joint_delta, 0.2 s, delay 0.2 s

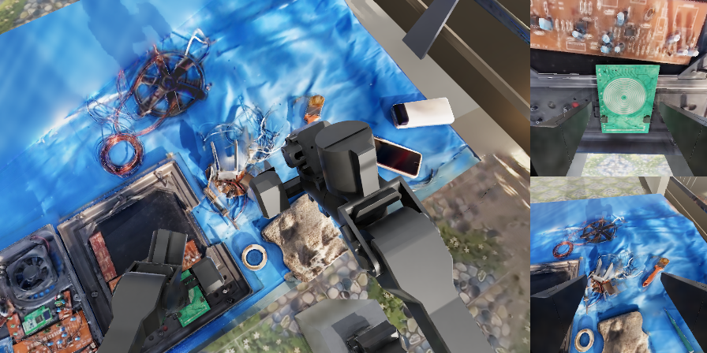R joints 1 69 74 -43 0 0, 354 -225 281, 78 1 -63, 1 -100 -1, 86. L joints -33 103 67 -54 0 -39, 260 63 27, -1 0 -100, 11 -99 0, 80. Camera 181 -87 777, 30 -15 -94, -45 -89 0

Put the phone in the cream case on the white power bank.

L500483533450500500506
